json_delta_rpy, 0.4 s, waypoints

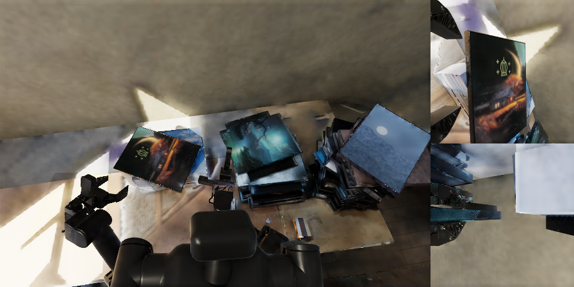R 572 -65 217, 99 -16 0, 0 0 100, 21. L 371 434 295, 72 -33 -60, -41 -91 1, 103. Camera -12 12 1349, 48 0 -88, 1 -100 1

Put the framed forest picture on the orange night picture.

{"right": {"position": {"x": -23.8, "y": 16.9, "z": 0.7}, "rotation": {"roll": 0.0, "pitch": -0.1, "yaw": -0.2}, "grip": 0.00}}
